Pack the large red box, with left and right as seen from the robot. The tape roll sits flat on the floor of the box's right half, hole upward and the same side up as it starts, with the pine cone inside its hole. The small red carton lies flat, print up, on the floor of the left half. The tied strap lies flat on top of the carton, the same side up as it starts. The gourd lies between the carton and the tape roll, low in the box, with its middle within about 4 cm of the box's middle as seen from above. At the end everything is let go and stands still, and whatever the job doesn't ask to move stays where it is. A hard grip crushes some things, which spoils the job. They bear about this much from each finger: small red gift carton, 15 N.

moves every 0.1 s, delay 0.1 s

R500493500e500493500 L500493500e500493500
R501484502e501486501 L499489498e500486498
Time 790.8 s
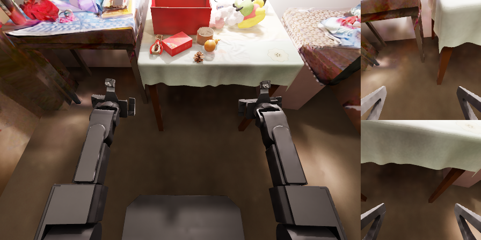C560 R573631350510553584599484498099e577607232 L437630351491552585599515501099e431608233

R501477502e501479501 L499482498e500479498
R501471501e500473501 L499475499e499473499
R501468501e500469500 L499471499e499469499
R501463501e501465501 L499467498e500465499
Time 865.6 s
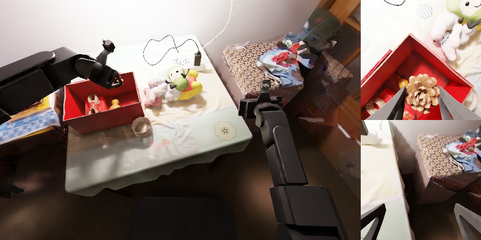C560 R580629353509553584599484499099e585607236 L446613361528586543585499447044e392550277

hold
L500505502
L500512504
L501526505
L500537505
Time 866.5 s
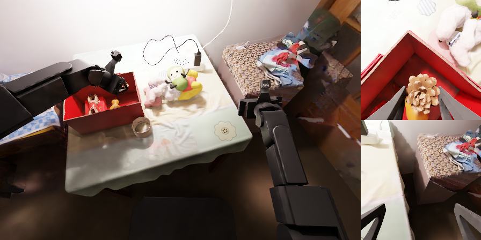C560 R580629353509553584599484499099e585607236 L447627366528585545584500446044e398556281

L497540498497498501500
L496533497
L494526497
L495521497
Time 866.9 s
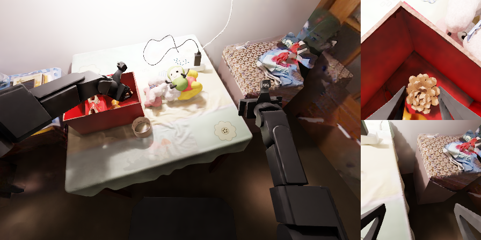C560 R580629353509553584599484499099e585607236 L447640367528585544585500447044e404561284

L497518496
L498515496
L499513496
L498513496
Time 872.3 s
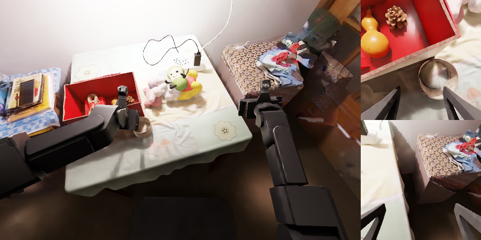C560 R580629353509553584599484499099e585607236 L458634330503590543600500492053e399573267

L497514510500499500486
L497516510
L497514506
L497512503
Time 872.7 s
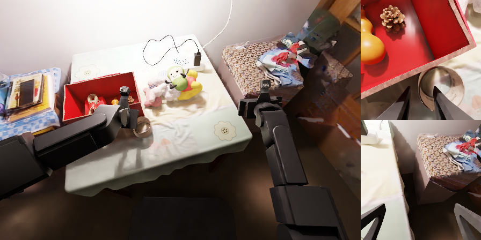C560 R580629353509553584599484499099e585607236 L458639333504590543600500492031e401575267

L498510502
L499509501
L500506500
L500505500
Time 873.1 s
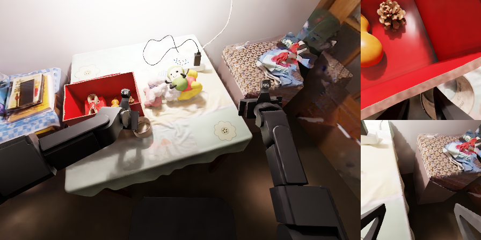C560 R580629353509553584599484499099e585607236 L457643334503590543600500492032e402576267

L501506500
L501507500
L500507499
L500504499
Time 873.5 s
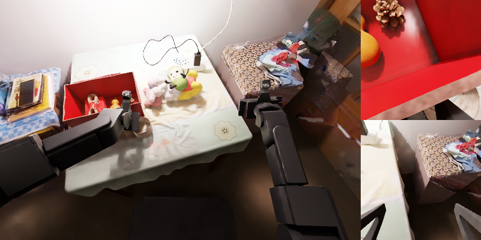C560 R580629353509553584599484499099e585607236 L457646334503590543600500492032e403577267

hold
hold
hold
hold
L501499501500500500468
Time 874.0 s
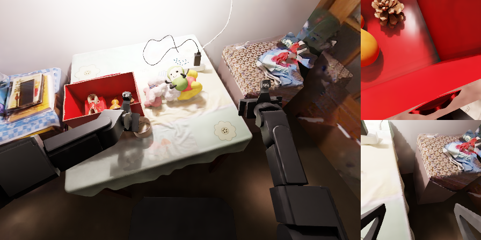C560 R580629353509553584599484499099e585607236 L457647334503590543600500492032e403578267

L500499501500500500468
L500499500500500500483
L499499500500500500495
L499499500500500500495
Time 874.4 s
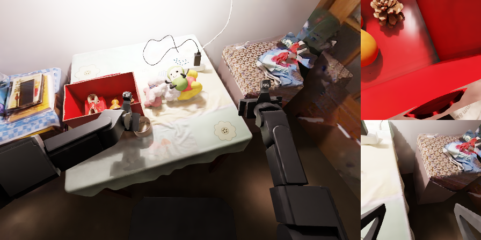C560 R580629353509553584599484499099e585607236 L457647334504590543600500492006e404578267

L499499500500500501495
L497493500
L496487500
L496472501
L498459500
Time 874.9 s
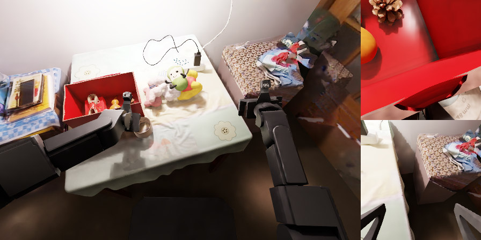C560 R580629353509553584599484499099e585607236 L458646333504591541600499493006e404578267

L498446505503501500495
L501441506504502500495
L501440506504502500495
L499440506504502501495
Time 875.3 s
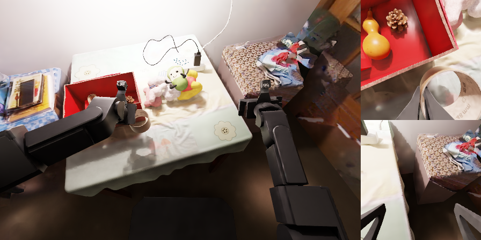C560 R580629353509553584599484499099e585607236 L458629332504592539600498494006e399571269

L491449514505501501495
L486458520504501501495
L472473530
L462479544503497501495
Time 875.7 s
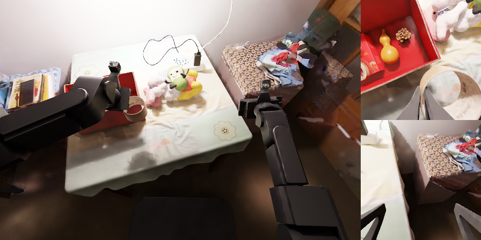C560 R580629353509553584599484499099e585607236 L457613336506591540600498490006e396563273

L454488547502494502495
L456493542501494503495
L464494532501495502495
L472494525501496501495
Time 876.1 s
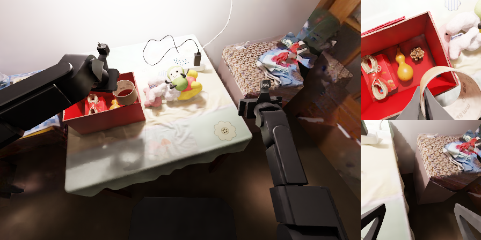C560 R580629353509553584599484499099e585607236 L446611351505591541600498492006e394558275

L482494515501497501495
L488493510502498501495
L494493506
L495492504
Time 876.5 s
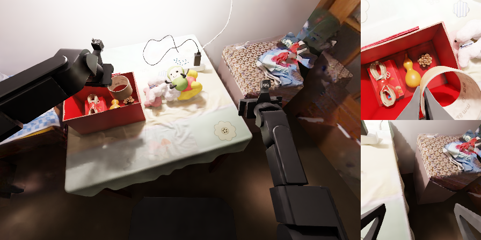C560 R580629353509553584599484499099e585607236 L441611355503591541600499494006e394557276

L495492503
L495492503
L495492503
L495492503
L495493503
L496496502
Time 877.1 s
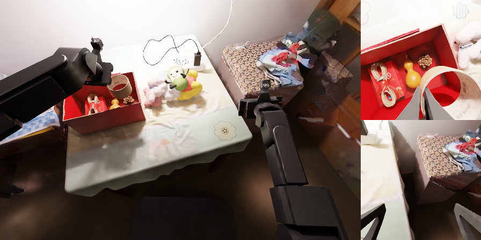C560 R580629353509553584599484499099e585607236 L441610356503591542600499494006e394556276

L497498500
hold
hold
hold
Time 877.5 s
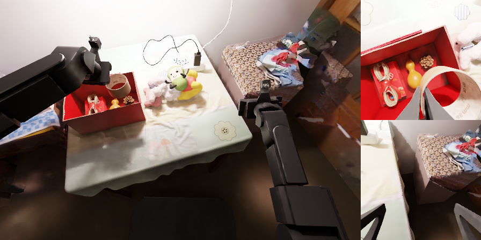C560 R580629353509553584599484499099e585607236 L439610356503591542600499495006e393556276

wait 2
L500504504500502500495
L500509508500504500495
L498520515499507501495
L500529520499511501495
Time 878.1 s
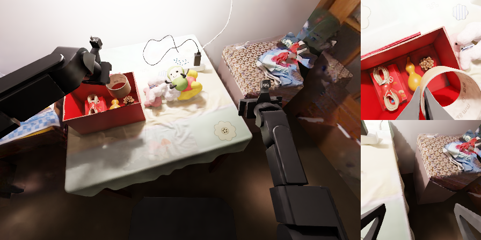C560 R580629353509553584599484499099e585607236 L439611358504590543600499491006e393556276

L500523514498506500495
L502525512497507500495
L505528518499512500495
L502523514498506501495
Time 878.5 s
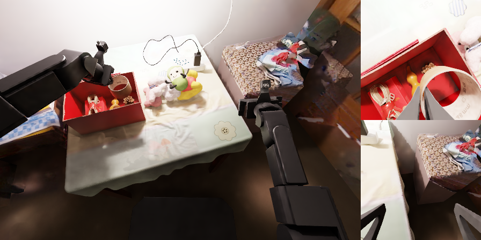C560 R580629353509553584599484499099e585607236 L438619365512590543597500474006e396556279

L501526511498505501495
L503529514500509500495
L502537511498505501495
L500536504498501502495
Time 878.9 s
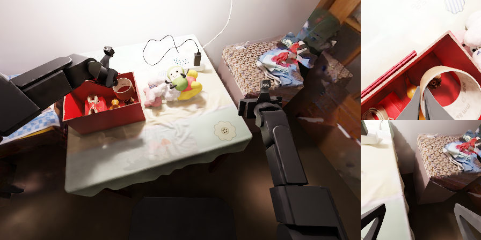C560 R580629353509553584599484499099e585607236 L438628371517589541594498465006e401557284

L501527500
L503524497
L505523496498502502495
L508523495498502501495
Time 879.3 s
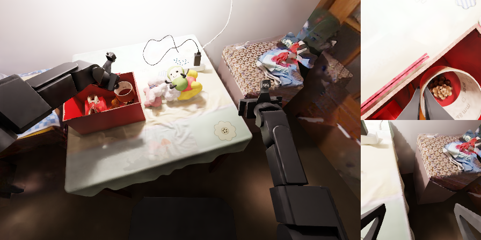C560 R580629353509553584599484499099e585607236 L437635373516589542594499465006e405559286

L508520495
L507519494498501501495
L507519493497502502495
L508519492497502501495
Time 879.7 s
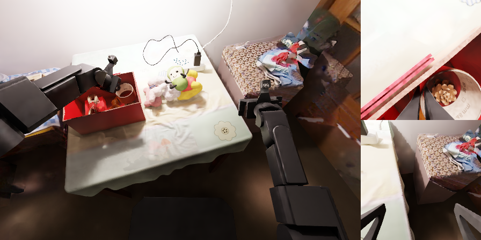C560 R580629353509553584599484499099e585607236 L437639374516589542594500465006e407561288

L508518493
L507518494
L508517493
L508514493498502501495
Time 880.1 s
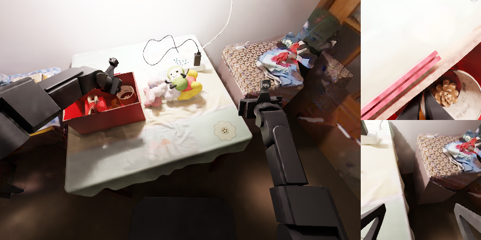C560 R580629353509553584599484499099e585607236 L436642374516589542594499465006e409561288

L508511493
L508511493
L508510493
L508510493
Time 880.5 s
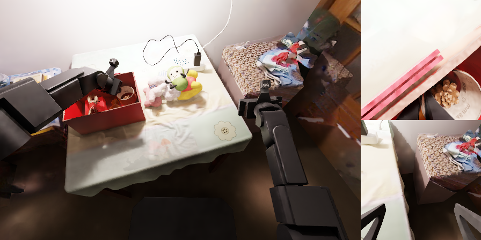C560 R580629353509553584599484499099e585607236 L437643374516590542594499465006e409562289

L508508494
L504504497
hold
hold
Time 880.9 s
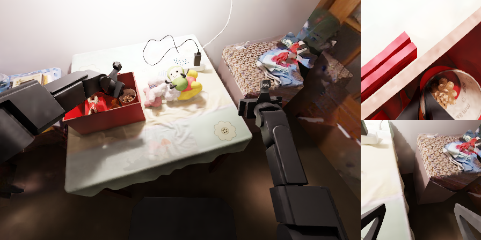C560 R580629353509553584599484499099e585607236 L439645372516590540593499464006e410563289

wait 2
L500499500500500500514
L500499500500500500510
L501499500500500500507
hold
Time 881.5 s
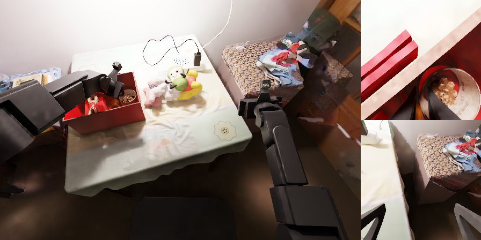C560 R580629353509553584599484499099e585607236 L438645372516590540593499464015e410563289

hold
hold
L499494500
L497488500
L497476501
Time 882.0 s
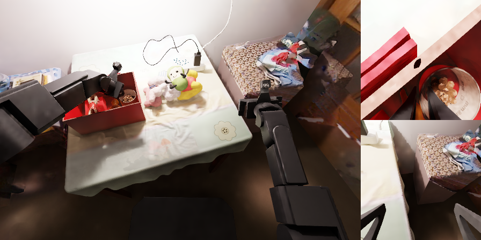C560 R580629353509553584599484499099e585607236 L439645372516591539593499463015e410563288

L497465502
L493449502503498500500
L494437501503497499500
L499427492506494498500
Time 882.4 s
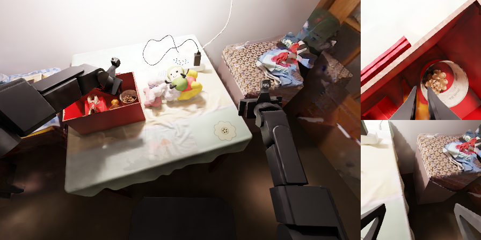C560 R580629353509553584599484499099e585607236 L438636369513592537594500465015e404560285

L499423485510489498500
L501437466511486497500
L500456451510482497500
L502475445509483498500
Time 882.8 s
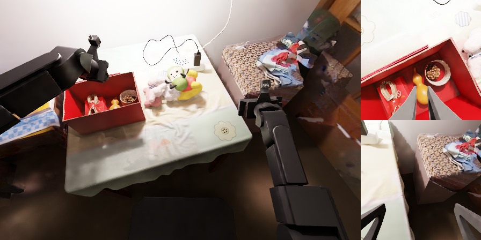C560 R580629353509553584599484499099e585607236 L434612361503587550599502489015e393555275

L502480451510484498500
L500484461508486498500
L499489468506489499500
L497491480505493500500
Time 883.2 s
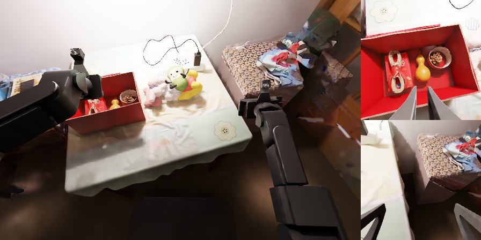C560 R580629353509553584599484499099e585607236 L434608343490581557599501515015e388559264

L497493486503496499500
L494493493502497500500
L494493496502498501500
L493493499
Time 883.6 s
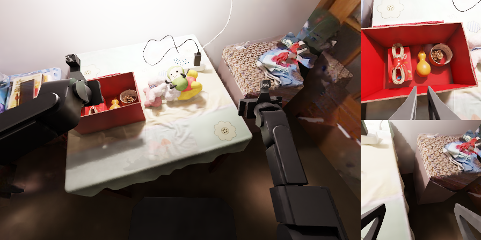C560 R580629353509553584599484499099e585607236 L434607338488580559598499521015e388562262

L495495498
L495495499
L495495499
L495496499
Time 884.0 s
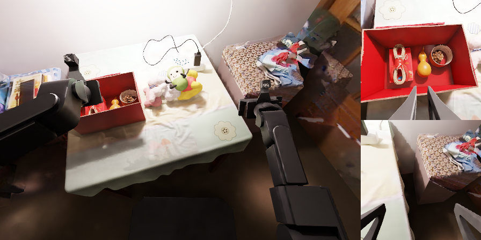C560 R580629353509553584599484499099e585607236 L434607338487579560598499522015e388561261

L497497500
L499498500
L499498500
hold
